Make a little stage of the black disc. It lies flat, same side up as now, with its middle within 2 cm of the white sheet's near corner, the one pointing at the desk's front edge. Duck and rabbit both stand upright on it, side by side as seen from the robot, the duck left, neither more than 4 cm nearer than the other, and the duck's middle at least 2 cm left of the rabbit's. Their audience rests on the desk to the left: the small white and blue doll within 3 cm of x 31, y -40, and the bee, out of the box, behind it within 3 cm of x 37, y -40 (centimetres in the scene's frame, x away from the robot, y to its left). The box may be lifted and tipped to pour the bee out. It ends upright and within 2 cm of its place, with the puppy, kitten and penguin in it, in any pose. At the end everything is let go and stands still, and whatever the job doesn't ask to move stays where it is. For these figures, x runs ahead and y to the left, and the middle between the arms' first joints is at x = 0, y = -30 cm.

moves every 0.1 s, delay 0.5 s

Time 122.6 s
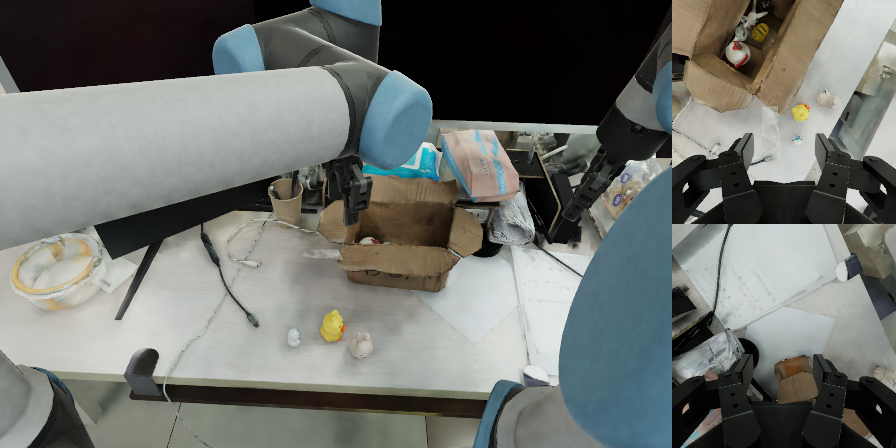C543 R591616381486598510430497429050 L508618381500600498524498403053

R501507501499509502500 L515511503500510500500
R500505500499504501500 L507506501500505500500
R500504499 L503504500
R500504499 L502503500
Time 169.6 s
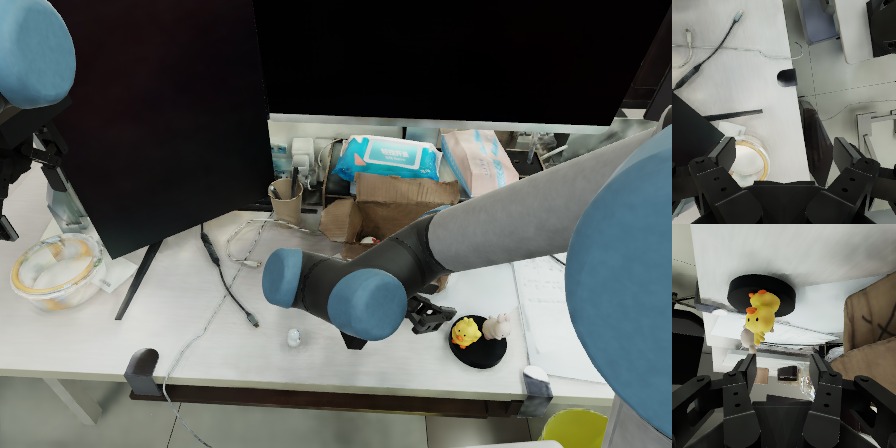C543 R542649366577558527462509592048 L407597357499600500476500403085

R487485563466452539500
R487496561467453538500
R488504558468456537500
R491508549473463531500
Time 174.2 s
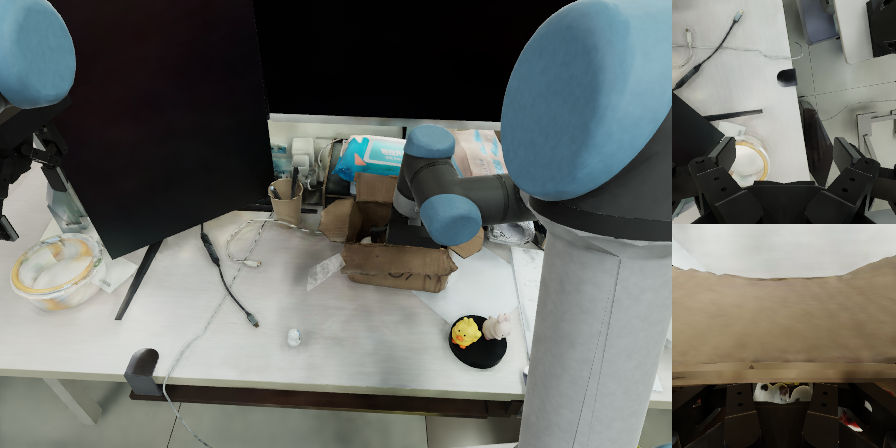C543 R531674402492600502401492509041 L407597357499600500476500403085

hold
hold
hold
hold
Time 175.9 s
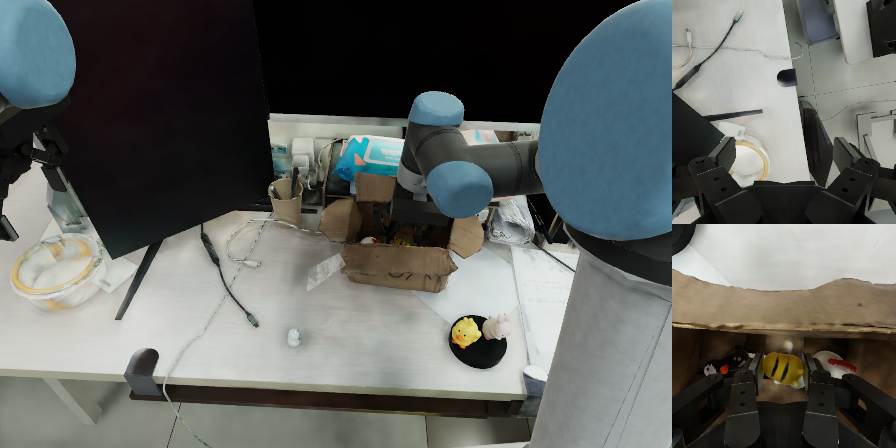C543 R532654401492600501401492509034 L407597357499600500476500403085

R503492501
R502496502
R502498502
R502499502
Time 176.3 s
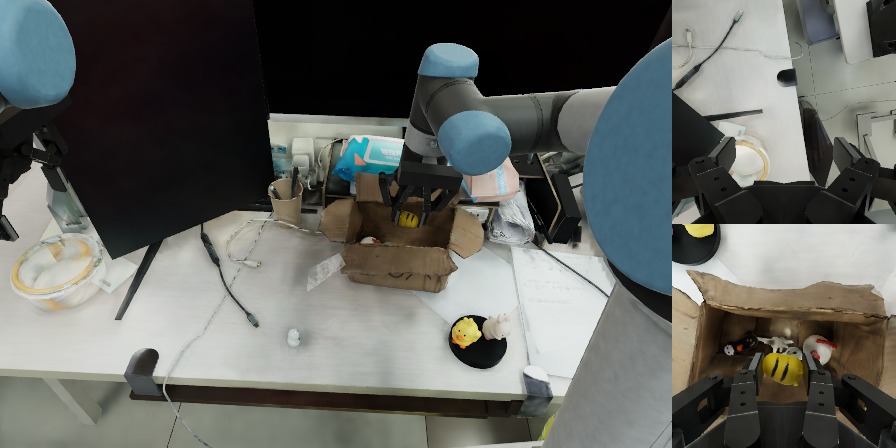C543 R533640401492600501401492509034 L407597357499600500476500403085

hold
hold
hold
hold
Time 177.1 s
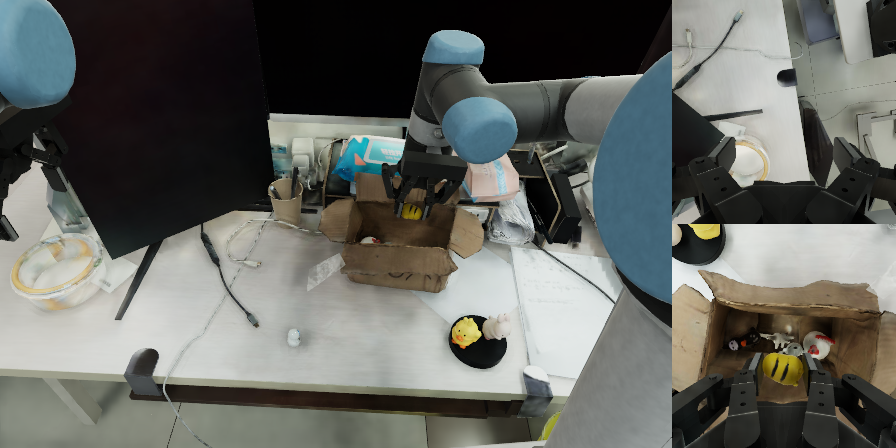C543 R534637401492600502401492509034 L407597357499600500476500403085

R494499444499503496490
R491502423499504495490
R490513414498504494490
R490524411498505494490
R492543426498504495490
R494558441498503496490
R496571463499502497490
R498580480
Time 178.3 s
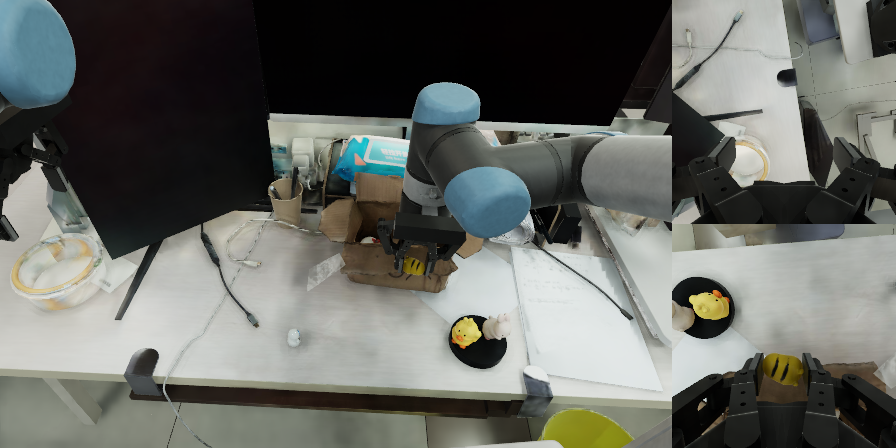C543 R532647372499600501401499515034 L407597357499600500476500403085

R500541496
R500534496
R500524496
R500516496
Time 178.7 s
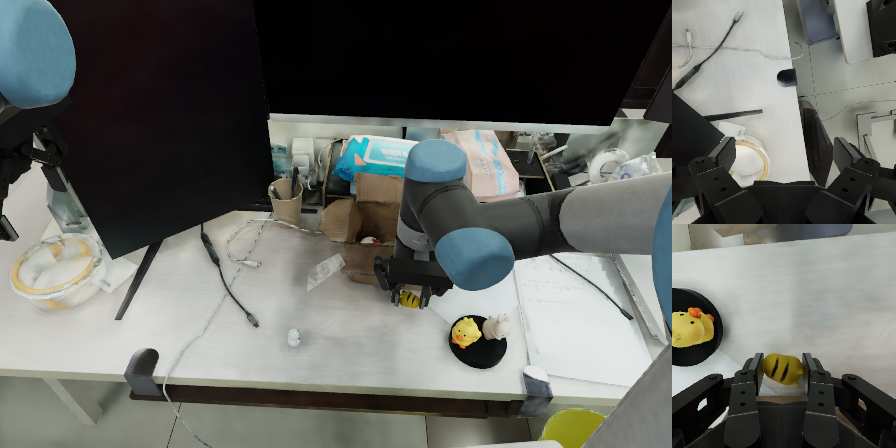C543 R531662370500600501401499515034 L407597357499600500476500403085

R500510496499500500516
R500506496499500500516
R500504497499500500516
R500502498499500500516
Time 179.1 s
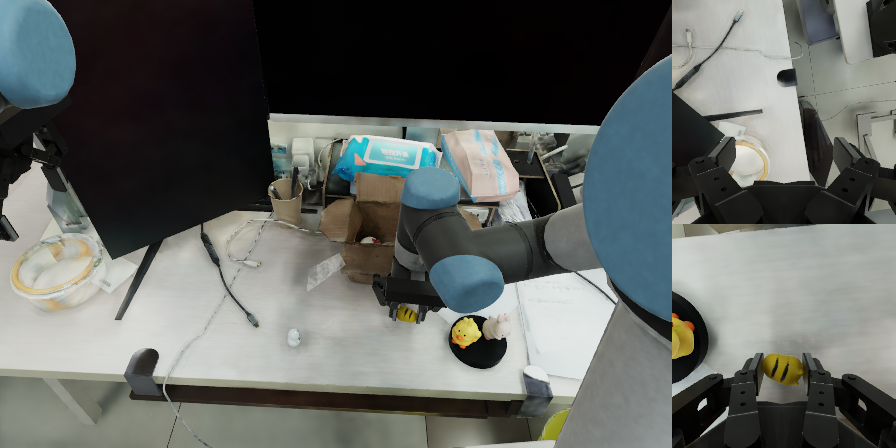C543 R531673370500600501401500515034 L407597357499600500476500403085

R499500499500500500516
hold
hold
hold
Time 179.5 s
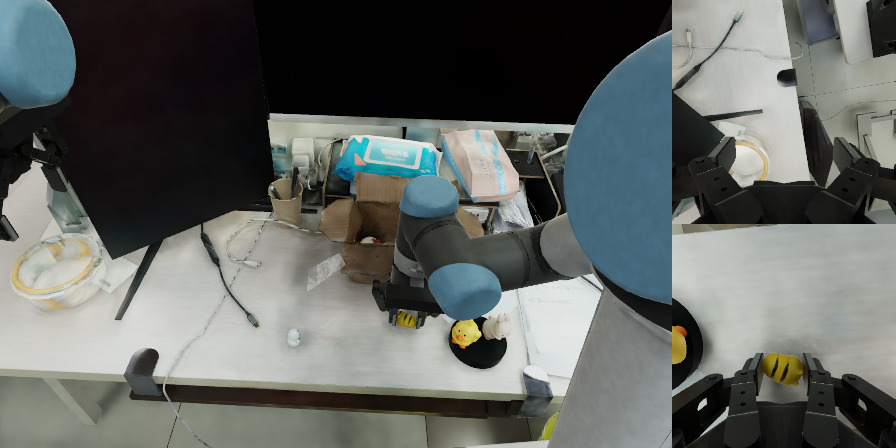C543 R532675370500600501401500515034 L407597357499600500476500403085

hold
hold
hold
hold
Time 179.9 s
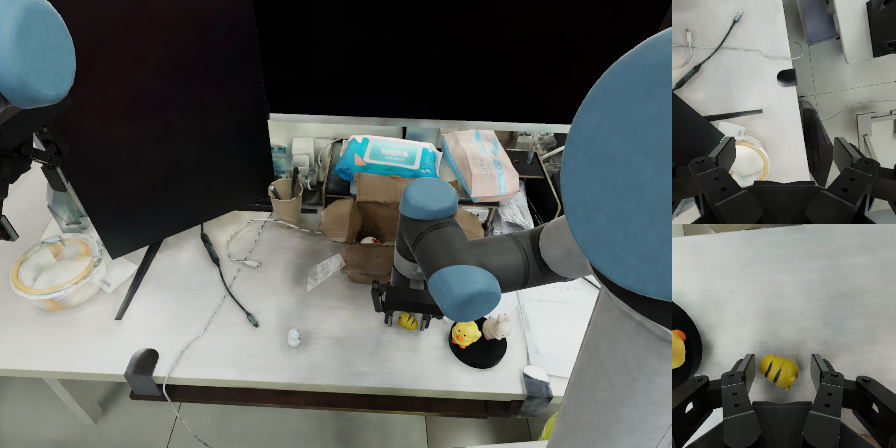C543 R531675370500600501401500515050 L407597357499600500476500403085

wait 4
R500489500
R500478500
R500466500
R499457500
R486453499500499500500
R472452497500497500500
R449458495500495500500
R429465493500493500500
R412474491499491499495
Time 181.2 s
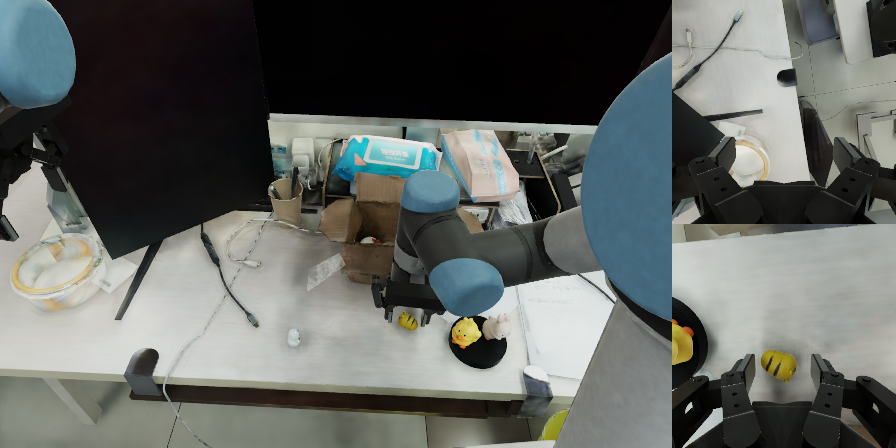C543 R531671369500600500401500515050 L407597357499600500476500403085

R401481490499490499495
R397491489499489499494
R397499489499490499490
R410507490500491500500
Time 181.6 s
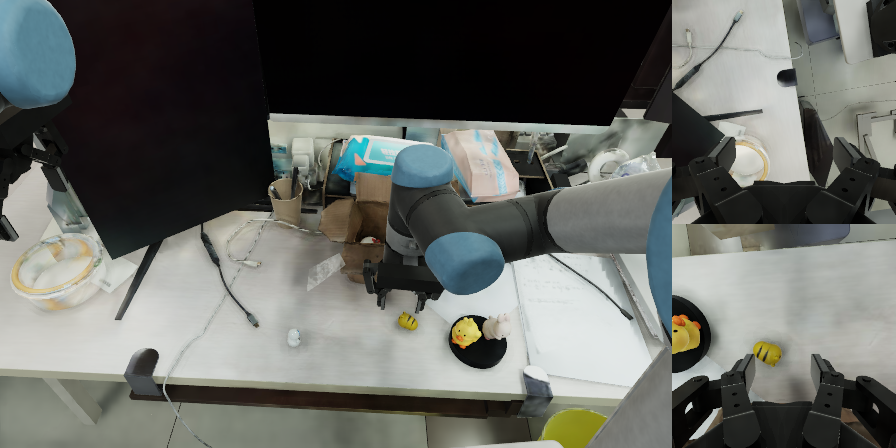C543 R525660369500600500401500513050 L407597357499600500476500403085

R424514491500493500500
R448513494500495500500
R467511496500497500500
R482507498
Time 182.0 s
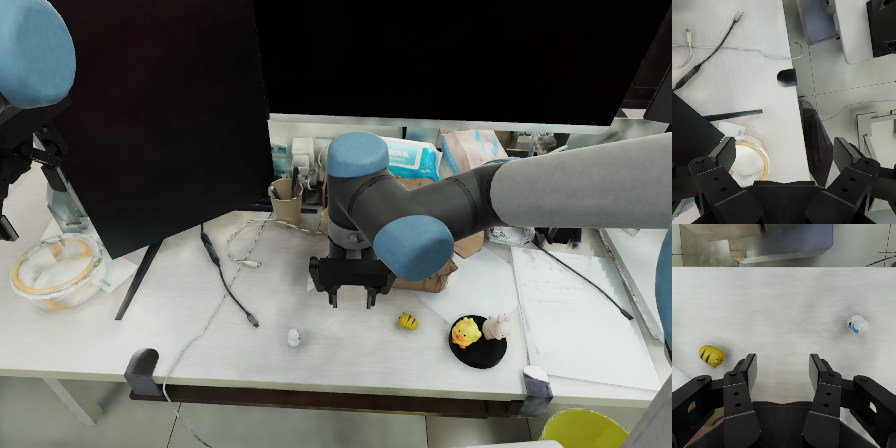C543 R500655365500600500400500504045 L407597357499600500476500403085

R491505499
R495503500
R498503500
R499502501
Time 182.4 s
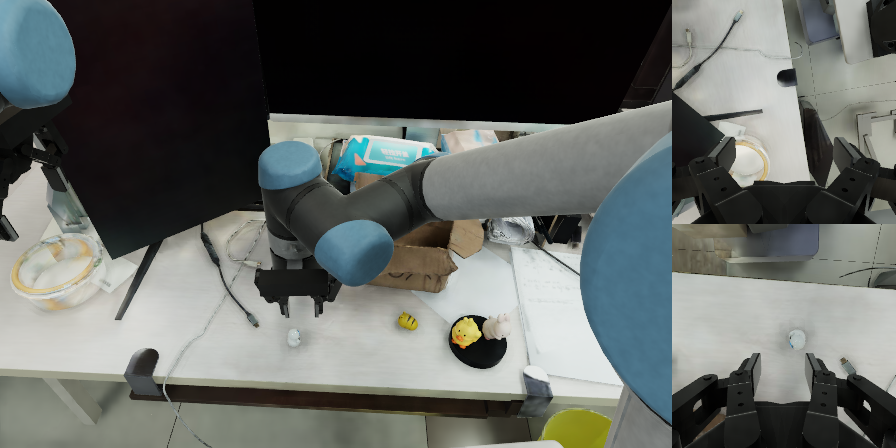C543 R485657363500600500400500499040 L407597357499600500476500403085

hold
hold
hold
hold
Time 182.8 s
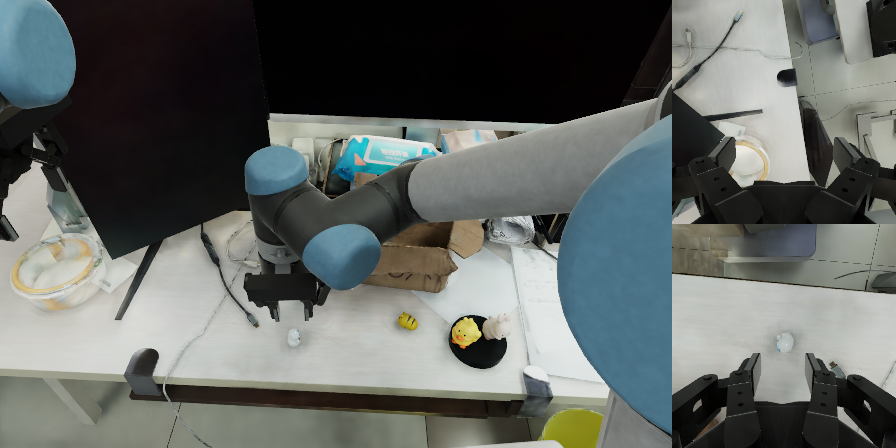C543 R481658362500600500400500498040 L407597357499600500476500403085

hold
R500495500500493500500
R500490500500485500500
R500494500500477500500
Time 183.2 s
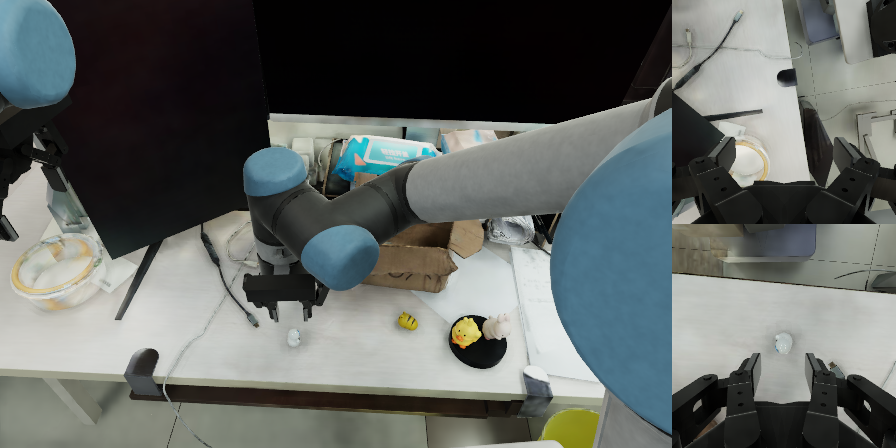C543 R481658362500600500400500498040 L407597357499600500476500403085

R500500500500471500500
R500509500500472500500
R500516500500475500500
R500528500500482500500
R501537499500489500500
R501540499500494500500
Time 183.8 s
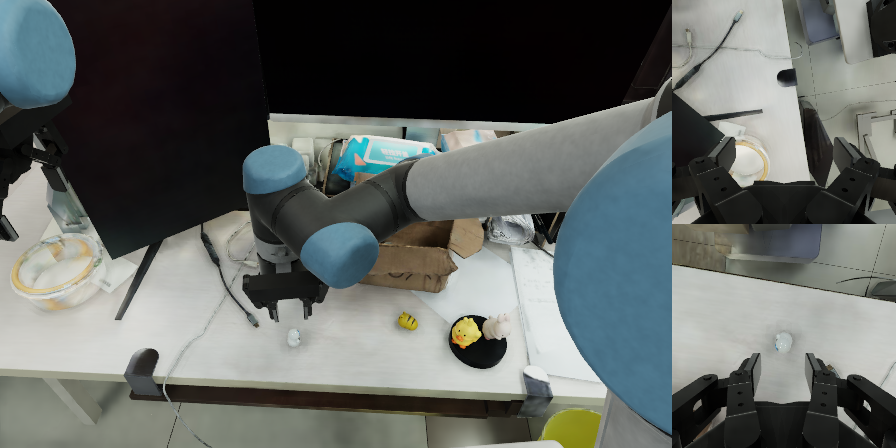C543 R481657362500600500401500485040 L407597357499600500476500403085

R501541498500497500500
R501539498
R501538498
R502528498
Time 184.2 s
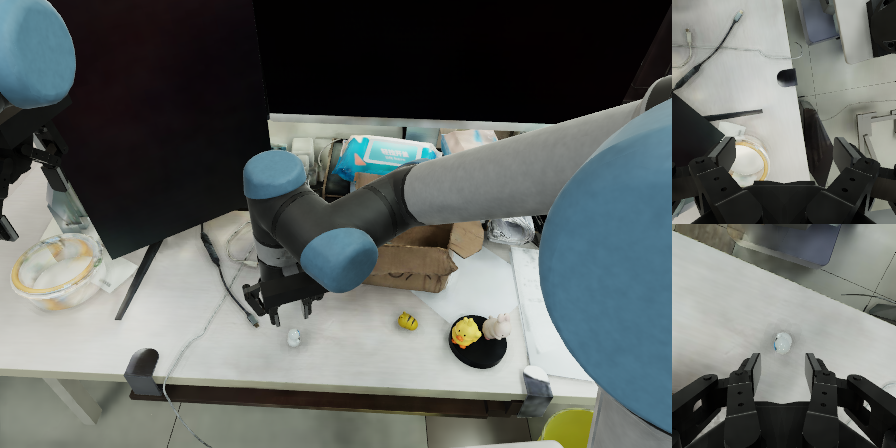C543 R481661363500600500405500468040 L407597357499600500476500403085

R502518498
R502510498499500499460
R501505498499500499460
R501503498499500500460
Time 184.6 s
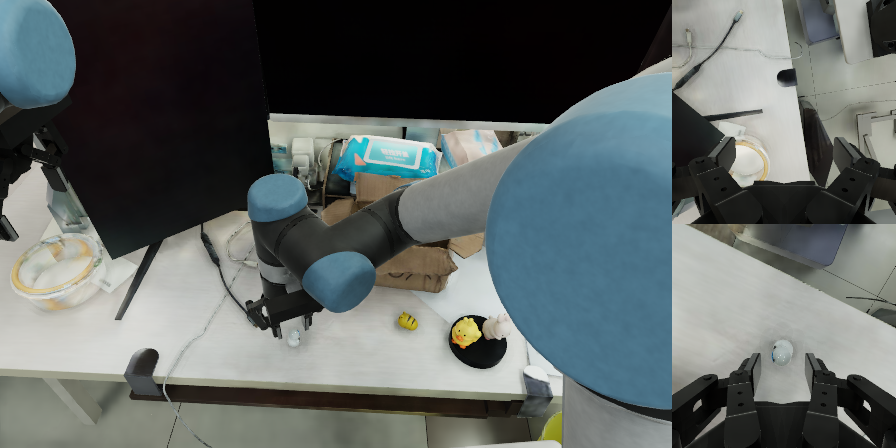C543 R481671363500600500407500464040 L407597357499600500476500403085

R501502498
R501501499500500500470
R501501499500500500479
R502501499500500500479
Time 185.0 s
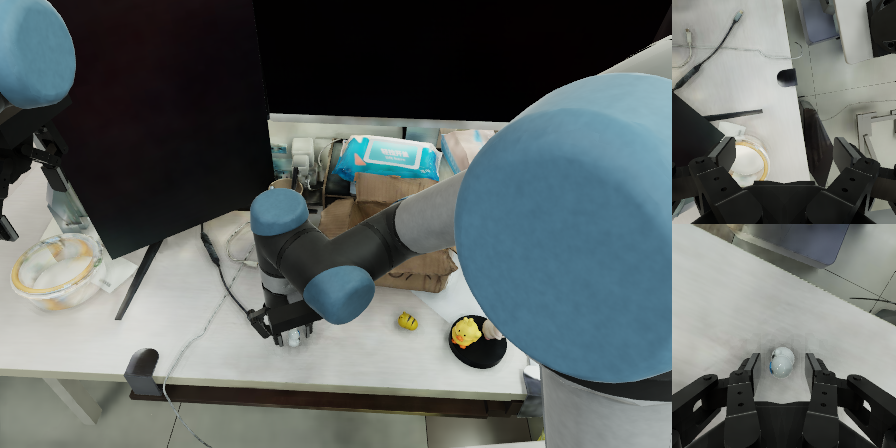C543 R481675363500600500407500464040 L407597357499600500476500403085

R502501499500500500479
R502501499
R502501499
R502501499
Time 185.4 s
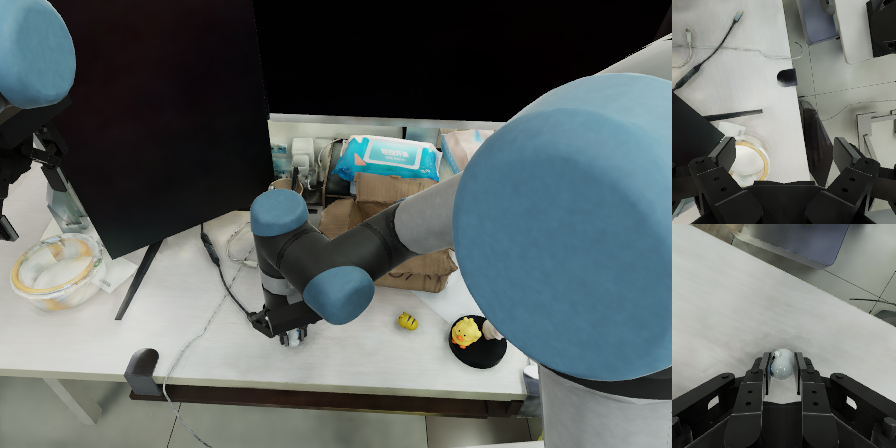C543 R481675363500600500407500464020 L407597357499600500476500403085

R502501499
R502492499
R502483499
R501475499
R501469500
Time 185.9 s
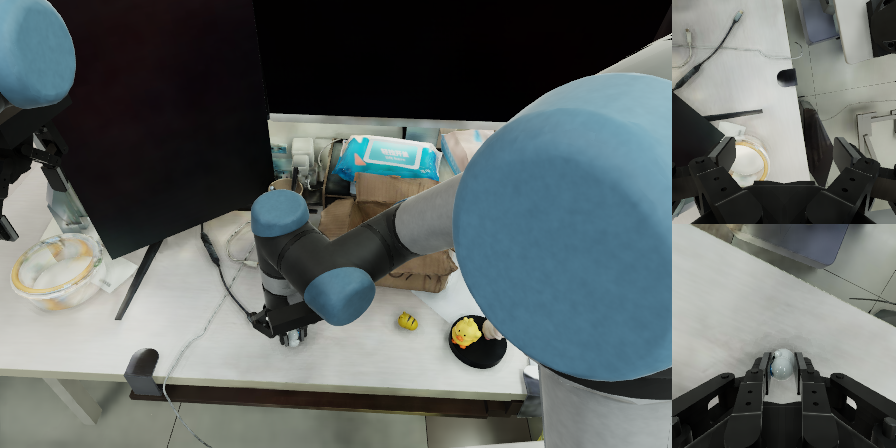C543 R481675363500600500407500464020 L407597357499600500476500403085

R500473501
R499480501
R499486502
R499491502
R499494502
R499495502
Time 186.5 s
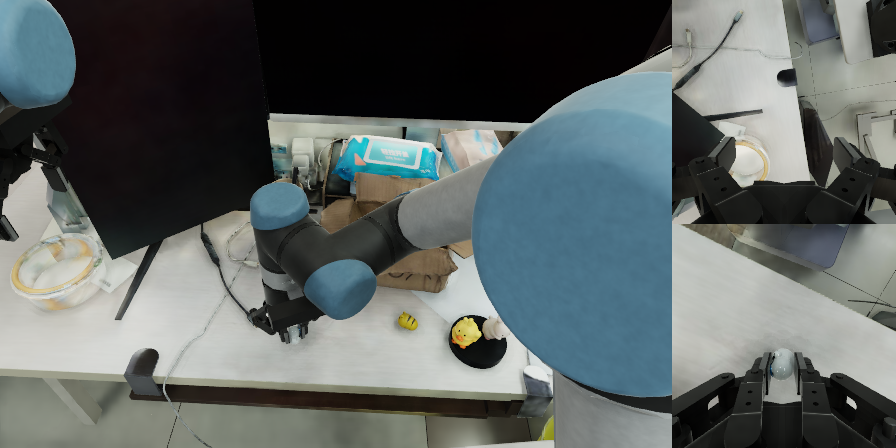C543 R481670362500600499407500464020 L407597357499600500476500403085

R499496502
R499497502
R500498501
hold
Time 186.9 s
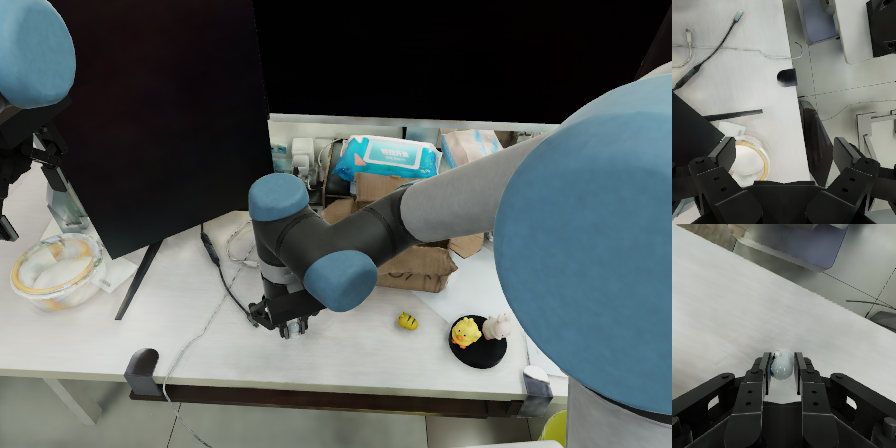C543 R481668362500600499407500464020 L407597357499600500476500403085

hold
hold
hold
hold
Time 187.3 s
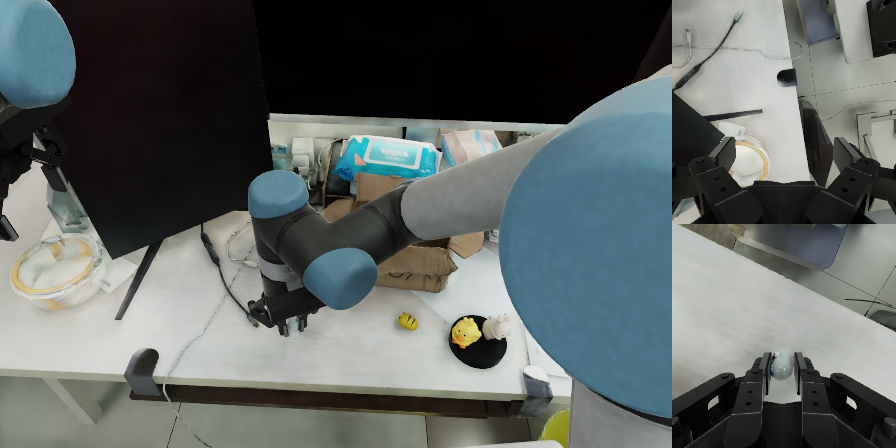C543 R481667362500600500407500464020 L407597357499600500476500403085

R515498497
R530495494
R555490489
R576486485
R592488482
R603491480
R605500479
R604507478
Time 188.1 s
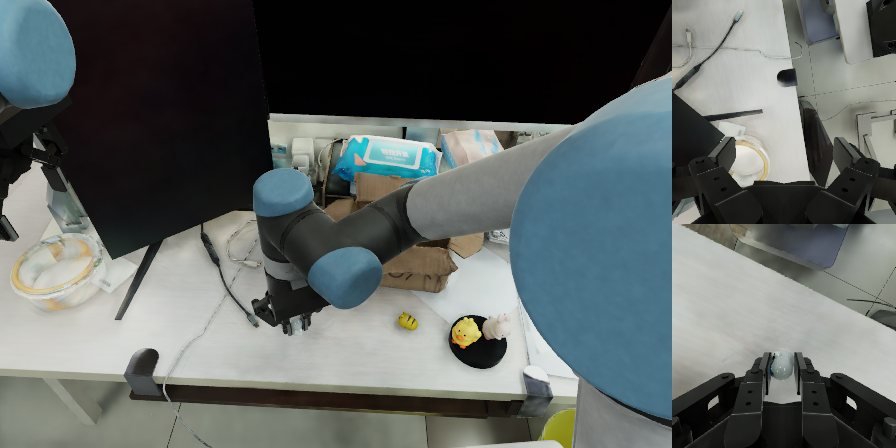C543 R485666362500600500407500464020 L407597357499600500476500403085

R586515481
R569522484
R545528488
R527532492
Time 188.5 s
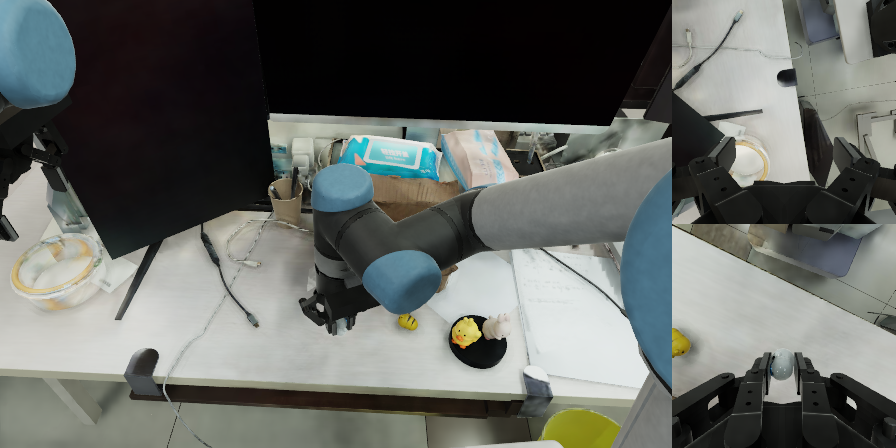C543 R508663359500600500407500464020 L407597357499600500476500403085

R514531495
R507529497
R504522498
R502515498
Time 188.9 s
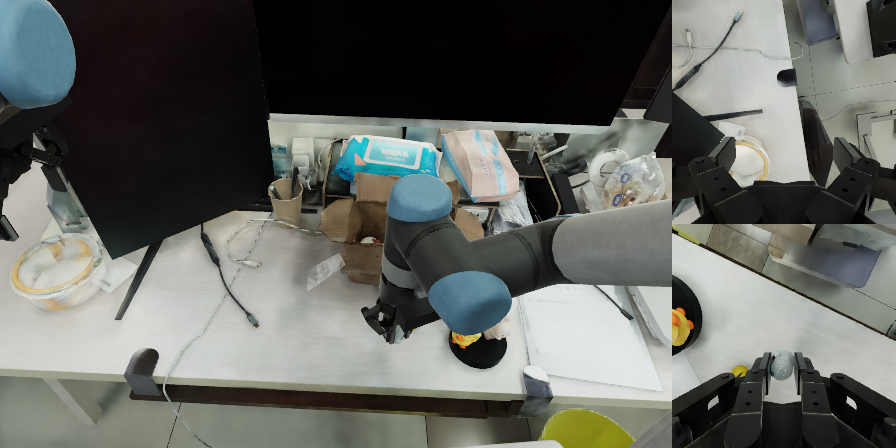C543 R528666356500600500407500464020 L407597357499600500476500403085

R501509498499499499516
R501506498499499499516
R500504498499499499516
R500503498499500499516
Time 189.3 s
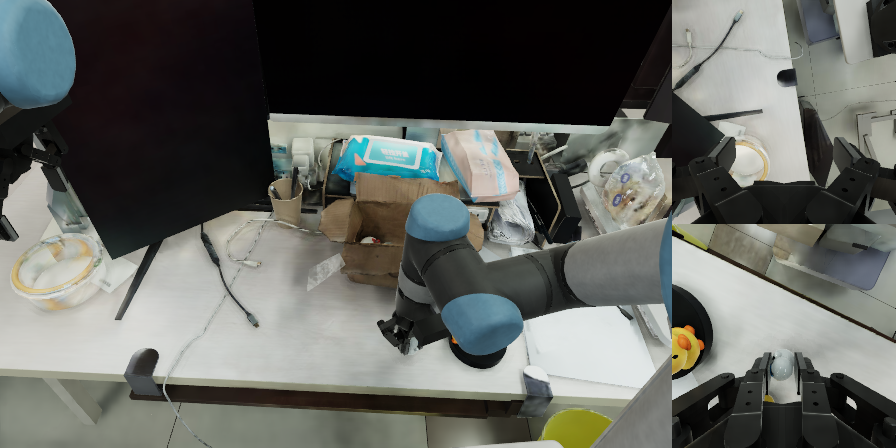C543 R532673356500600500407500464020 L407597357499600500476500403085

R499502498500500500515
hold
hold
hold
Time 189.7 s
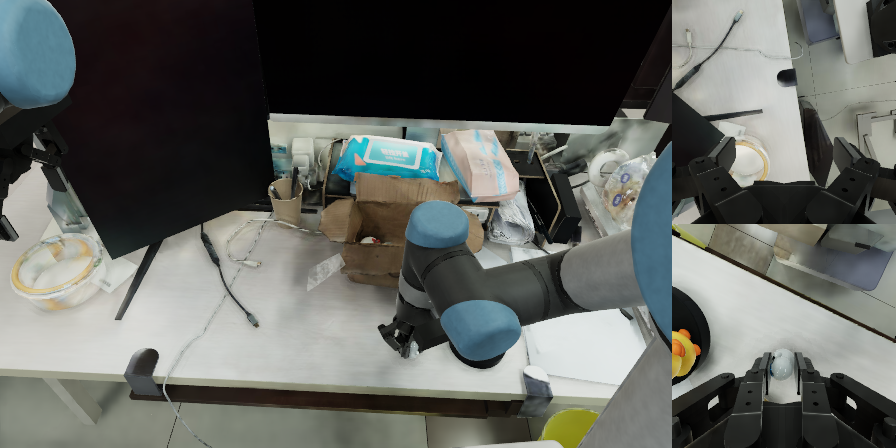C543 R532675356500600500407500464021 L407597357499600500476500403085

hold
hold
hold
hold
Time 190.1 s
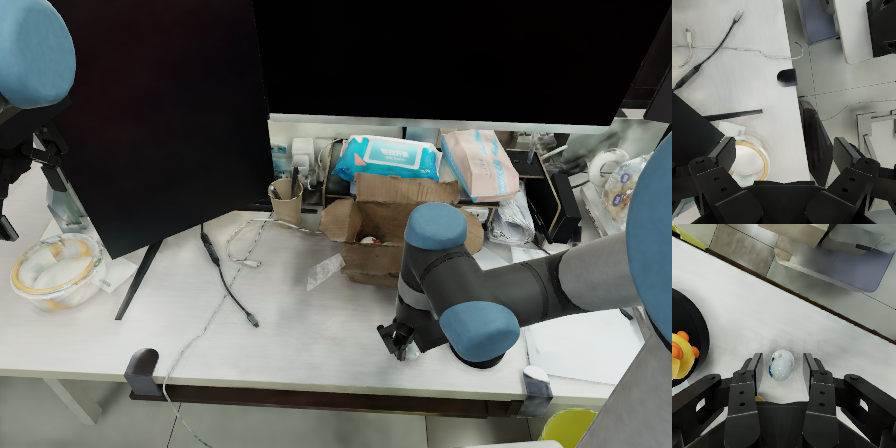C543 R532675355501600500407501464037 L407597357499600500476500403085

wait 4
R500489501
R500478501
R501463501
R501451501
R504434503
R506419505
R511408507500500500525
R514400508500500500525
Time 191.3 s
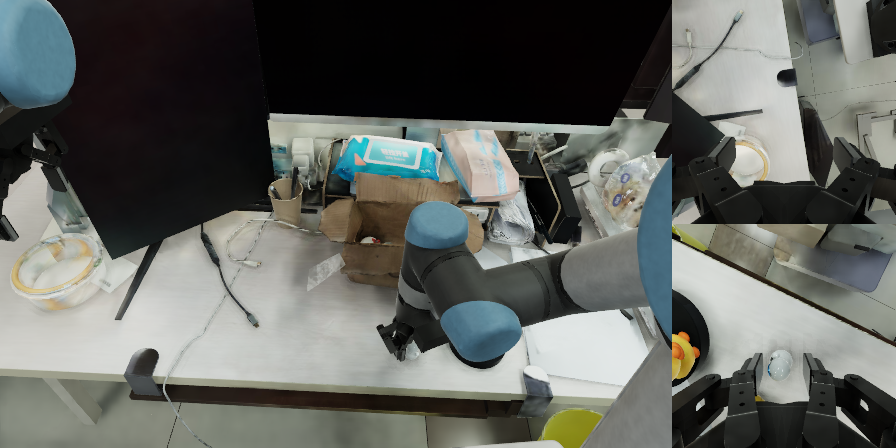C543 R532673355500600500407500464037 L407597357499600500476500403085

R517401509500500500540
R518405509500500500540
R518421509500500500538
R517436509500500500524
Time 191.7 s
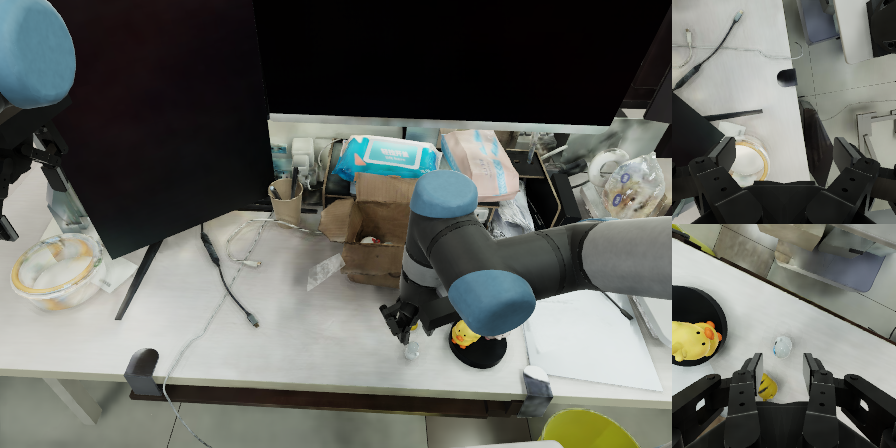C543 R533657356500600500407500464037 L407597357499600500476500403085

R512456507500500500514
R508473505500500500508
R505484503
R503492502
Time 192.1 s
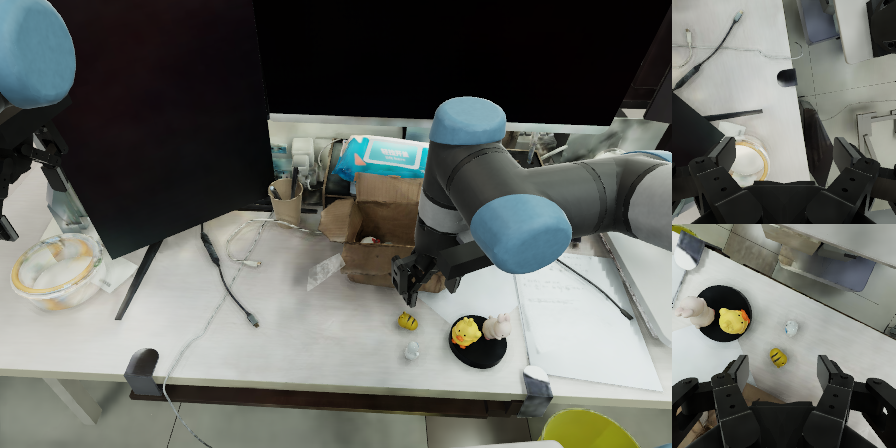C543 R536634358500600499407500464071 L407597357499600500476500403085

R502495502
R501497502
R501498502
hold
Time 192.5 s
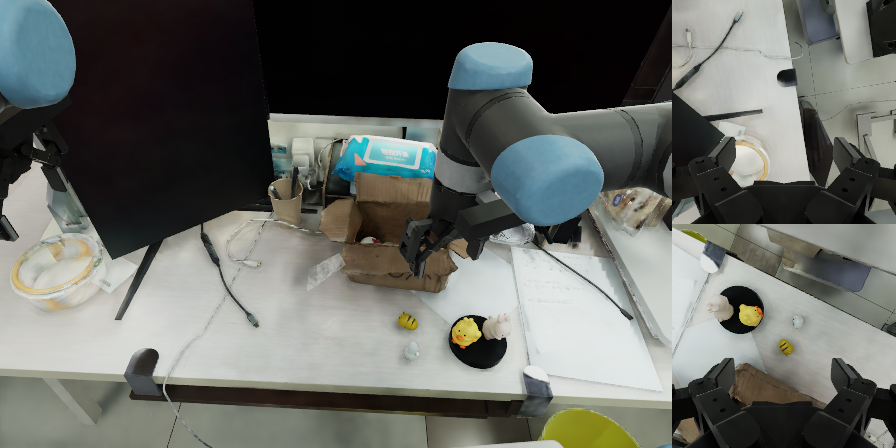C543 R539624359500600499407500464084 L407597357499600500476500403085

hold
hold
hold
hold
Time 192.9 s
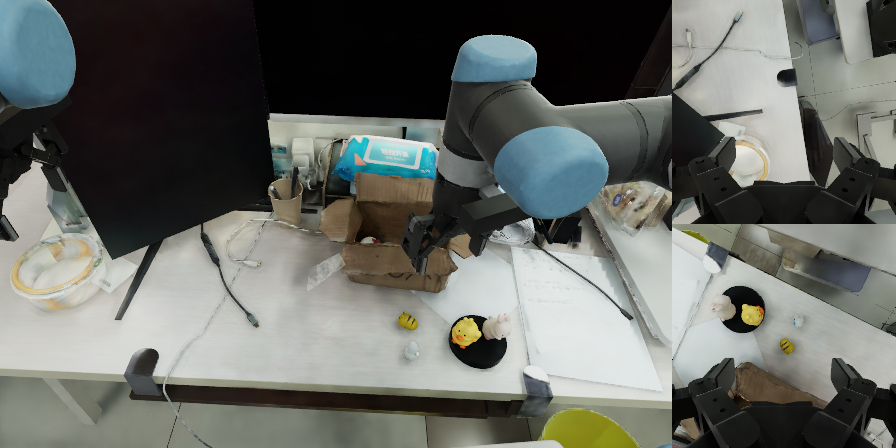C543 R539623359500600499407500464084 L407597357499600500476500403085

hold
hold
hold
hold
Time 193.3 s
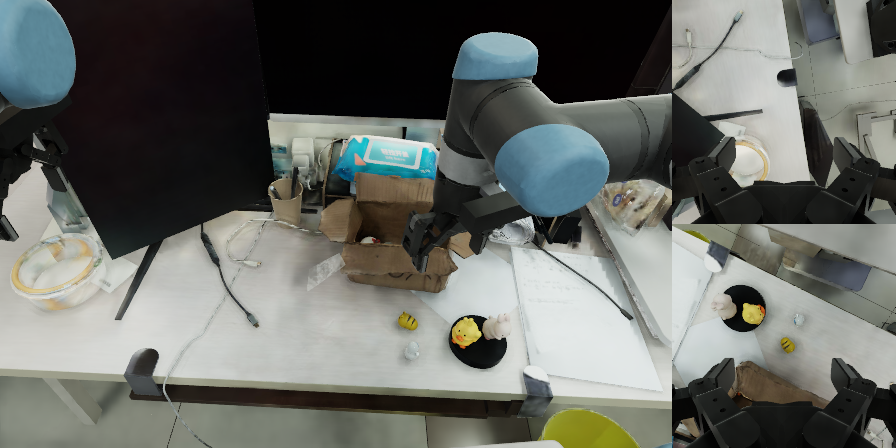C543 R539623360500600499407500464084 L407597357499600500476500403085

hold
hold
hold
hold
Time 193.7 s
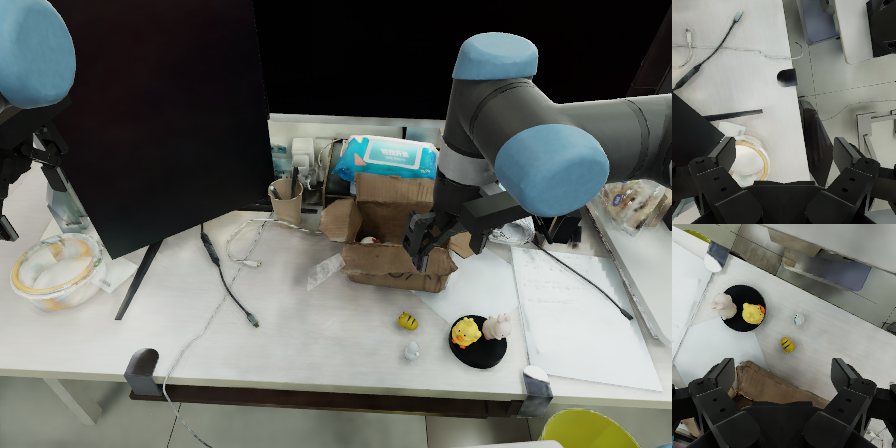C543 R539623360500600500407500464084 L407597357499600500476500403085

hold
hold
hold
hold
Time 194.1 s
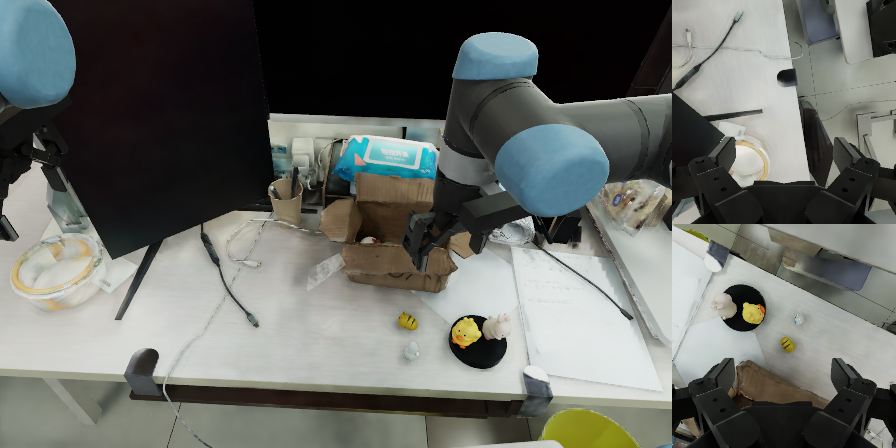C543 R539623360500600500407500464084 L407597357499600500476500403085

done
